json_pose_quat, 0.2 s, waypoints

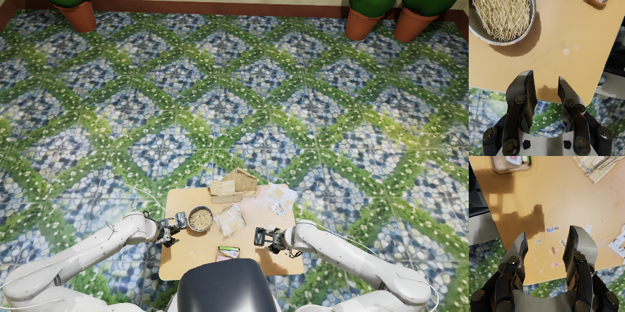R 298 -174 115, 8 44 -89, 99 -17 1, 49. L 310 220 122, 6 -47 -88, -94 -32 10, 29. Camera 72 -11 1275, 49 -1 -87, 1 -100 2
{"right": {"position": [0.298, -0.174, 0.115], "rotation": [0.146, -0.743, -0.628, -0.181], "gripper": 0.049}, "left": {"position": [0.310, 0.220, 0.122], "rotation": [0.180, 0.794, -0.557, 0.165], "gripper": 0.029}}

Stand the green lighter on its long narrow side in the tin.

{"right": {"position": [0.299, -0.181, 0.119], "rotation": [0.153, -0.741, -0.626, -0.189], "gripper": 0.050}, "left": {"position": [0.309, 0.221, 0.122]}}
